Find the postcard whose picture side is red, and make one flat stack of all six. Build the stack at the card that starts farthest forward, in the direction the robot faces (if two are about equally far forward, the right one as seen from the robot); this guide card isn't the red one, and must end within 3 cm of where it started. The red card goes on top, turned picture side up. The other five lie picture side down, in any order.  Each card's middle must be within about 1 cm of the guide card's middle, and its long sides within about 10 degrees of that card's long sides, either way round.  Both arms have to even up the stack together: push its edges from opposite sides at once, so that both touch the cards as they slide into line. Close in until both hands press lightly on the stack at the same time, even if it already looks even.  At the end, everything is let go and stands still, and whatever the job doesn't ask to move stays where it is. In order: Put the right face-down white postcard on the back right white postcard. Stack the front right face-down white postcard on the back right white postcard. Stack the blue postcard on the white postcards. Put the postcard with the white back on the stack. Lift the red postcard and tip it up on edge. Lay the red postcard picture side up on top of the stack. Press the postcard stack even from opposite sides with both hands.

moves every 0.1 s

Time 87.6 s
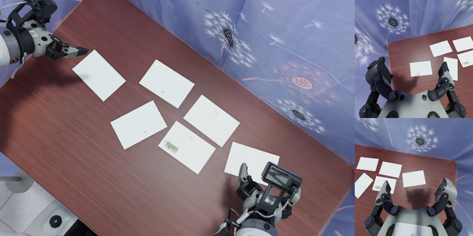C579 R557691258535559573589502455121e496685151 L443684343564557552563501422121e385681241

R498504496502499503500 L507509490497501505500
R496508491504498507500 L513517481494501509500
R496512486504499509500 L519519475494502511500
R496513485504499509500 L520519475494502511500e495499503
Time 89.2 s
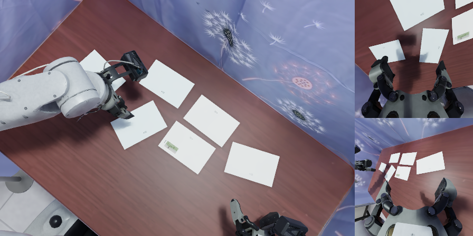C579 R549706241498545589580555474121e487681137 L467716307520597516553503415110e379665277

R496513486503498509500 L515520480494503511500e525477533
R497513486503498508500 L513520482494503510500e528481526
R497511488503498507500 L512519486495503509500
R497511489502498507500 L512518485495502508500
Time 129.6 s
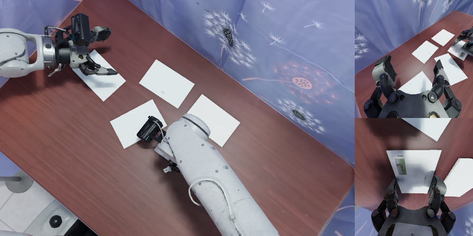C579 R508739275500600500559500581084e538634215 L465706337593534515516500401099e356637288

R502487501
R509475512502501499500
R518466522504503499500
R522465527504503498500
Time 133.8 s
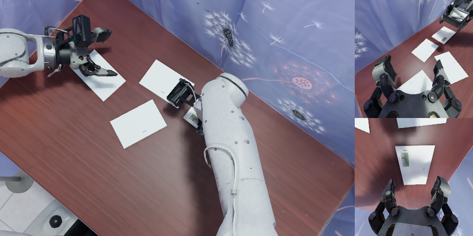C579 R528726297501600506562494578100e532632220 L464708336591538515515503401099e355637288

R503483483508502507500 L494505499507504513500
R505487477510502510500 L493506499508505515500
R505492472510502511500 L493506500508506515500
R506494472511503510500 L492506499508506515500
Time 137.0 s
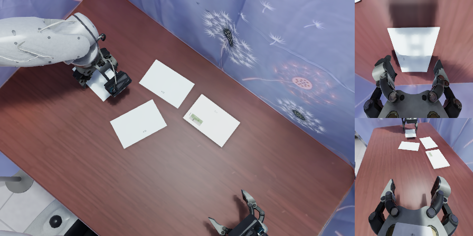C579 R532713241440534573578500563100e559632144 L445736332501600501429501430099e386630302

R499502498 L502499501
R499501498
hold
hold
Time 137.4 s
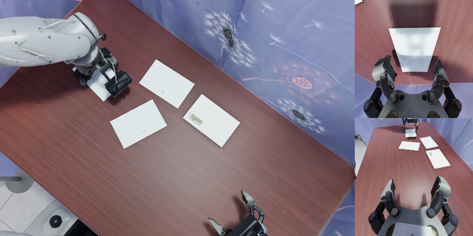C579 R532713241440534573577501563100e559632144 L445736332501600501429501430099e386630302

hold
hold
hold
L500503500
L500506500
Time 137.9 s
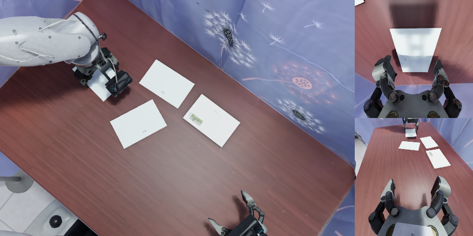C579 R532713241440534573577501563100e559632143 L445737332501600501429501430099e386630302

L499505500
L498507499e507494502
L499508499e509493503
L498504501
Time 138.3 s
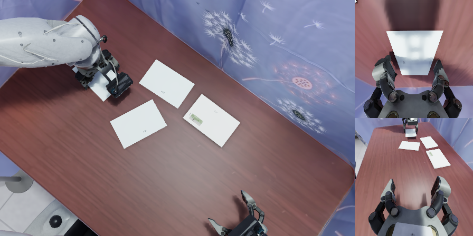C579 R532713241440534573577501563100e559632143 L445739332501600500429501430099e389629303

L499502501
L500502501
L500503500
L499503500e507493502
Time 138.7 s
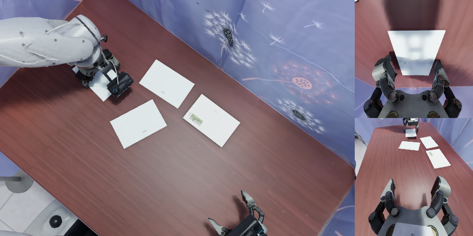C579 R532713241440534573577501563100e559632143 L446740332502600500429501430100e390628303

L498504499e508492503
L500500500500500500500
L500500500
hold
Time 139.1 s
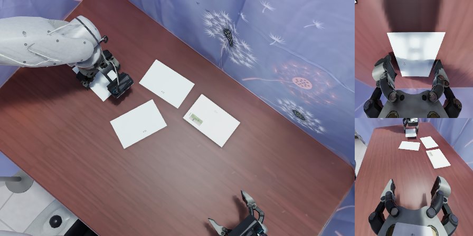C579 R532713241440534573577501563100e559632143 L446740332502600500429501429100e391627303

hold
L499499500
hold
L499499500500500500486
L499499500500500500486
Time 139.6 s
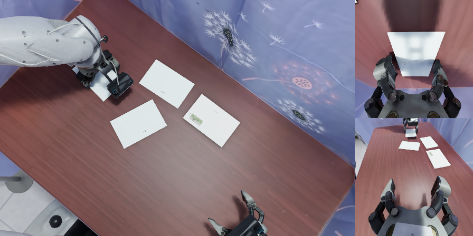C579 R532713241440534573577501563100e559632143 L446740332502600500429501430092e391626303

L499499500500500500482e504494502
L500500500500500500488e504495501
L500501500501501501493
L500501499500501501493
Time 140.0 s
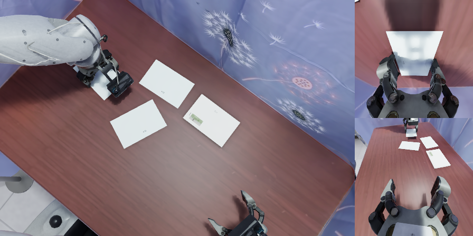C579 R532713241440534573577501563100e559632143 L446739332502600501429502430084e392625304

L500501499500500500493
L500494499
L501488498
L514475496505497496490
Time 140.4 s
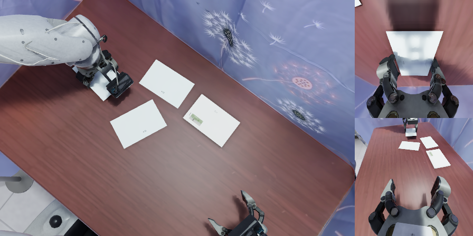C579 R532713241440534573577501563100e559632143 L446737332502600502430503429084e390623304

L526466492510493492490
L533464487510493490504
L532467486509494490500
L519481491505497494490
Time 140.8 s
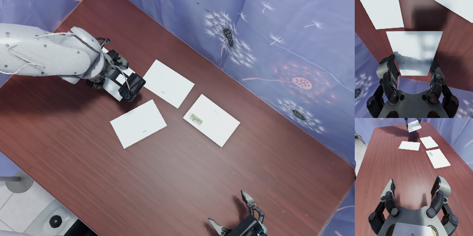C579 R532713241440534573577501563100e559632143 L458724328514598517439522424084e385619304

L506493496
L499499501500500500504
hold
hold
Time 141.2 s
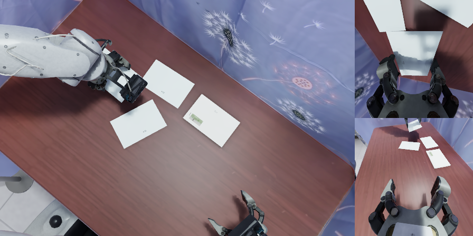C579 R532713241440534573577501563100e559632143 L459724327515597517439523424084e385619304

hold
hold
hold
hold
L514500494
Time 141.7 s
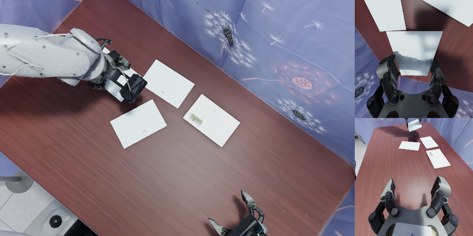C579 R532713241440534573577501563100e559632143 L459724327514597517439522424084e386618304

L528500488
L526499490501500499500
L524500490
L528501488
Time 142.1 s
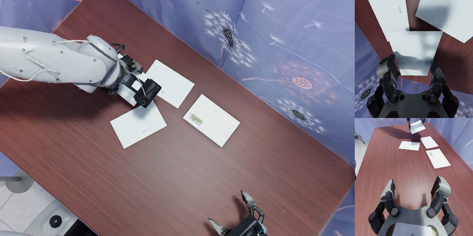C579 R532713241440534573577501563100e559632143 L469723323514597518439523424084e393620304

L537501483
L524501489e517511497
L524501490e516512496
L529501488500499499500
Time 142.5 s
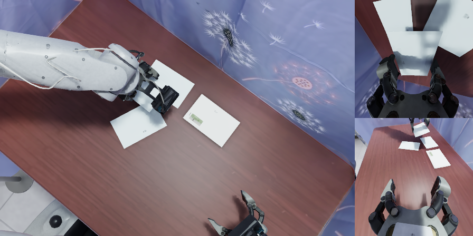C579 R532713241440534573577501563100e559632143 L480723319515597519440524424084e402624303

L536500483
L523501489
L524501490
L529501488501499500500
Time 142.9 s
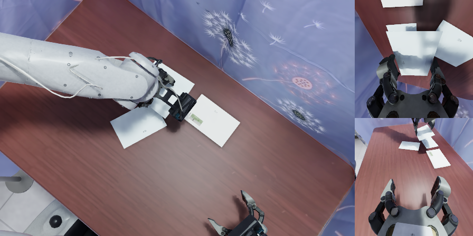C579 R532713241440534573577501563100e559632143 L491723314515597519440524424084e411626301

L536500483
L524501488
L524501489e519511490
L529501488e524513486
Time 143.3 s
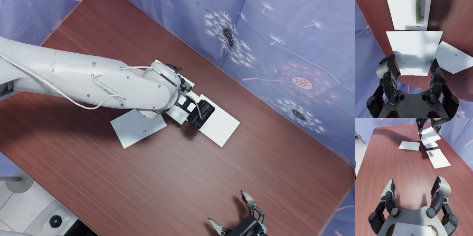C579 R532713241440534573577501563100e559632143 L502723310515597520440525424084e421629297

L536501482500499499500
L523501488
L522502489
L526502490
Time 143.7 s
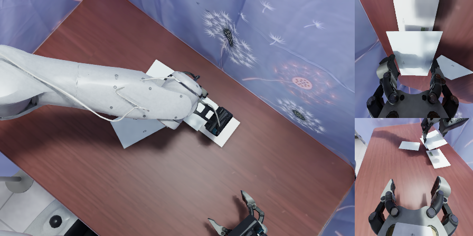C579 R532713241440534573577501563100e559632143 L513723306516597521441526423084e430631291

L528501486
L522502488
L514502492
L511504493
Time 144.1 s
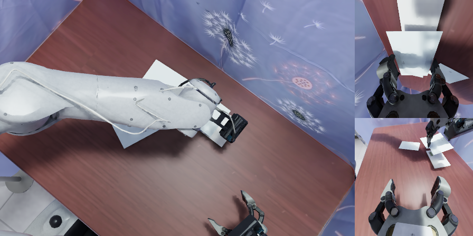C579 R532713241440534573577501563100e559632143 L521724302516597520441526423084e439632285

L511505494
L510505494
L508504495
L506504496
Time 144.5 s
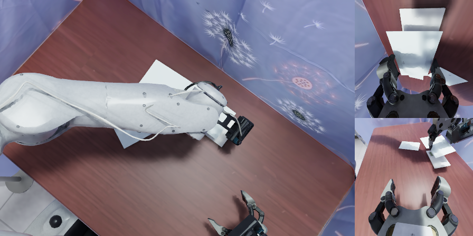C579 R532713241440534573577501563100e559632143 L525725301516597520441526423084e442633281

L506504495
L506504495
L506504496
L503503497
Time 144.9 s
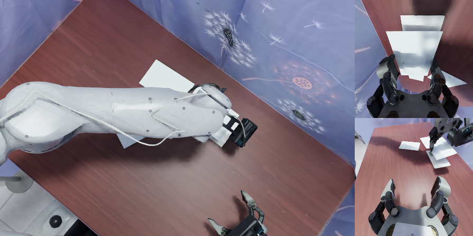C579 R532713241440534573577501563100e559632143 L527726300516597520441526423084e445634278

L501502498
hold
hold
L500501498
L500501498
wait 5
L504506496
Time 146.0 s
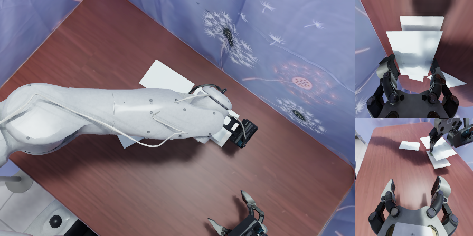C579 R532713241440534573577501563100e559632143 L527726299516597520441526423084e446635276

L508512492
L507515492
L503515496
L500512500
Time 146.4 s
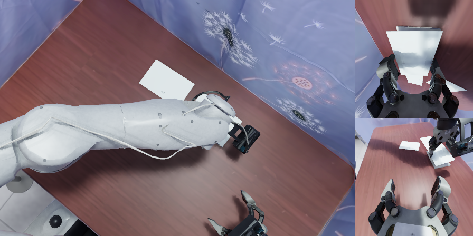C579 R532713241440534573577501563100e559632143 L530732296516597520441526423084e450637269

L499509500
L500505501500499500517
L500502501500499500517
L499500501500499500512
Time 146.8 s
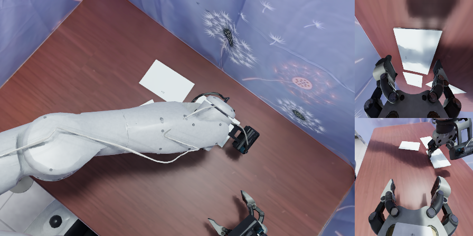C579 R532713241440534573577501563100e559632143 L530734296516597520441526423098e451639266

hold
hold
L500499502
L500500502
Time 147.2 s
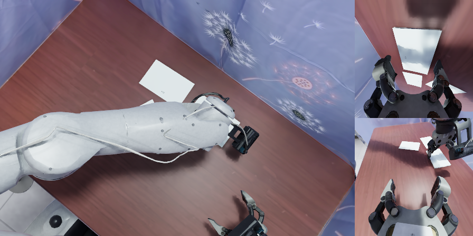C579 R532713241440534573577501563100e559632143 L530734296516597520442525423099e451638267

L500494501
L500488499
L502479500
L501474502
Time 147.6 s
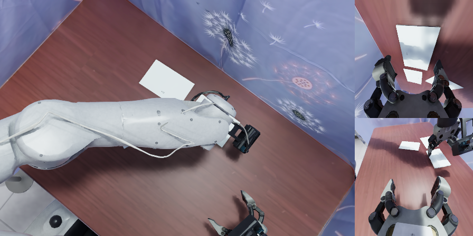C579 R532713241440534573577501563100e559632143 L529728296515597520442525423099e449636271

L502482501
L502493501
hold
hold
L489501509499500500500
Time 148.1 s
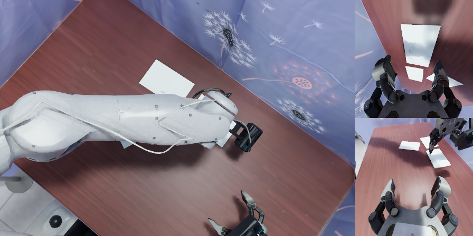C579 R532713241440534573577501563100e559632143 L529726297516597519442525423099e447634275

L478502518497500501500
L471502527496499502500
L472501525495499502500
L474501523496499501500
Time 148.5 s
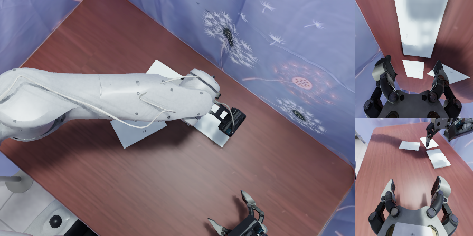C579 R532713241440534573577501563100e559632143 L518727306513598514442519421099e439634284

L474501523496498501500
L473501523495499502500
L473501524496499502500
L473501525496498502500e482503511
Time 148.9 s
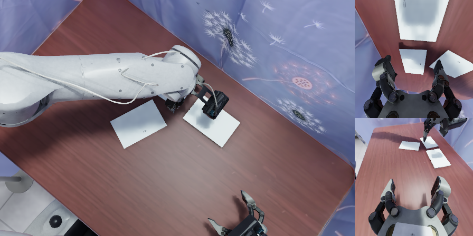C579 R532713241440534573577501563100e559632143 L507727315510599508442512419099e432633290

L473502524496499502500
L473504523496498501500
L473507522496498502500
L475508521497499502500
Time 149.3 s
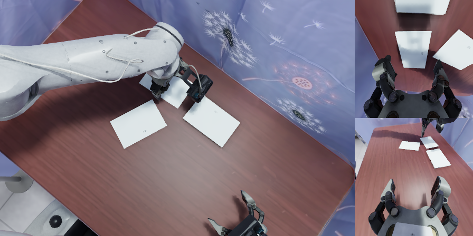C579 R532713241440534573577501563100e559632143 L497728324508600502443506418099e427634293

L479508518498499502500
L482507514498499502500
L488505509
L492507506
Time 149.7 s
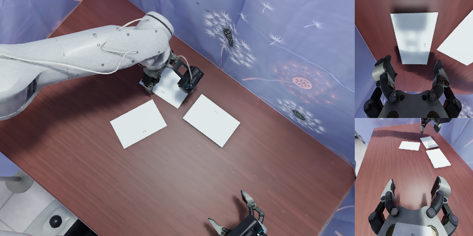C579 R532713241440534573577501563100e559632143 L492731328507600499444503417099e426635293

L493509505499500501500
L494510503
L496509502
L496508501e507499497
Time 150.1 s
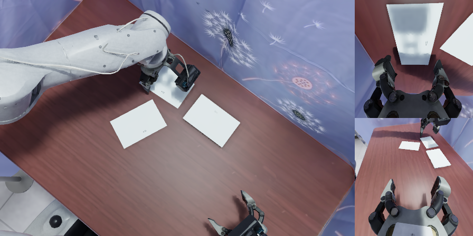C579 R532713241440534573577501563100e559632143 L490734330507600498444502417099e427636291

L496508501e508498496
L496506505500500501500
L498503504
L498502502
